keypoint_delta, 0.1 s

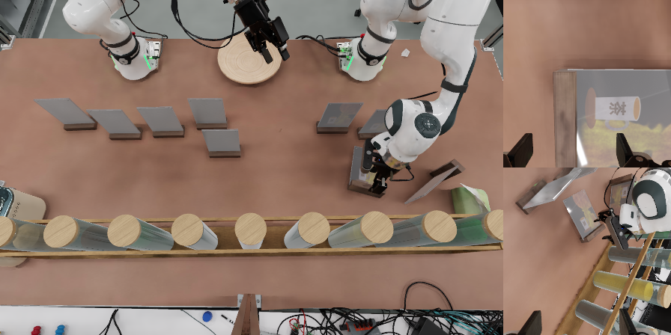R 73 608 550, 51 71 -49, 51 -71 -49, 74. L 449 974 310, -3 99 -12, 28 12 95, 81. Camera 1046, 0 94 35, 100 0 0

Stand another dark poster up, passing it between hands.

R500500500498503502502497498 L498530485498500494501500503
